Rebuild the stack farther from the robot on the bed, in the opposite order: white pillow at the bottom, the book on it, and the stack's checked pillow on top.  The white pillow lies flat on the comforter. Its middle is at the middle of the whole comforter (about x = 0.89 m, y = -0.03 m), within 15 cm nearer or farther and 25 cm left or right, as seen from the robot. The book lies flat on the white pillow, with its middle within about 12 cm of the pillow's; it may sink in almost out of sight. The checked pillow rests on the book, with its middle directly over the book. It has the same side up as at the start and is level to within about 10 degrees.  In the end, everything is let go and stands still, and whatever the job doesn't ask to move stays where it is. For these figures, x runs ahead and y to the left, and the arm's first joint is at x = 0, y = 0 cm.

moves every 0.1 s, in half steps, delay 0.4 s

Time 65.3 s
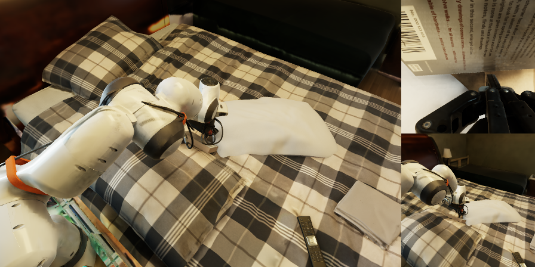C550 R508735435497600500423498564000e467603345

R470510431494502497500
R470510431494502497500
R470508433494502499500
R478508444494502499500
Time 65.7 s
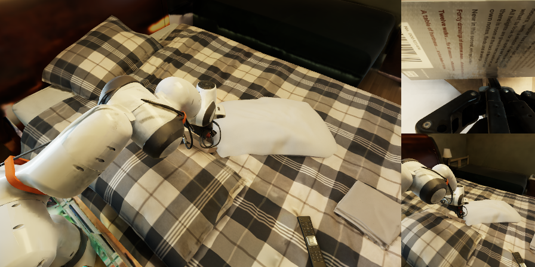C550 R505736433498600501422498562000e467601344

R480508448494502499500
R483508453494502497500
R485508455
R486508457
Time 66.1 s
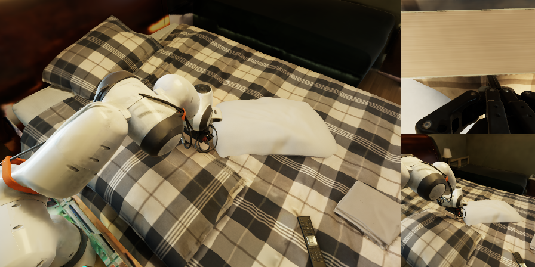C550 R501736428498600502422498562000e467597343

R486506457
R485508455
R485508455
R488510460
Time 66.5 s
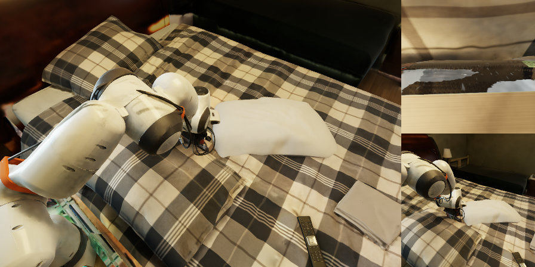C550 R499736425498600501422498563000e466594342

R489510464
R493510469
R494512471
R494512471
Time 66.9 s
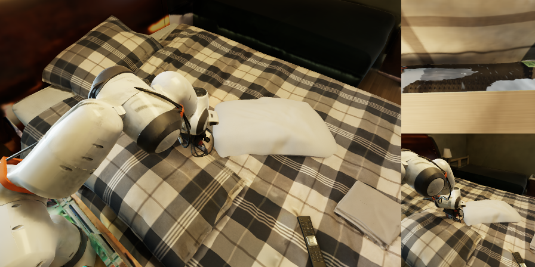C550 R498736423499600502422498563000e466592341

R494512473
R496512473
R495510479
R496508485
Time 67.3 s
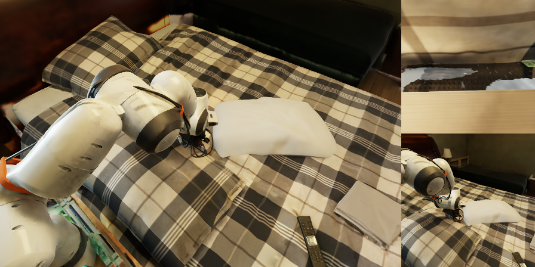C550 R497736422499600501422498563000e466591341

R497506491
R499504496
R498504498
R498504498
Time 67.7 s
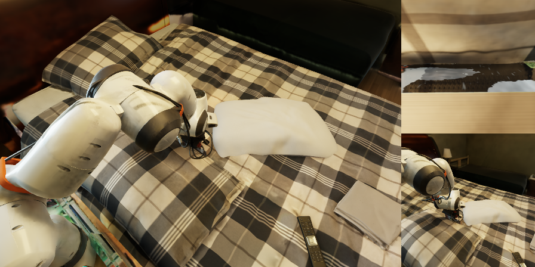C550 R497736419500600500422500563000e466591341

hold
R495504495
R491504491
R489504490
R486504488
R482504485
R484504487
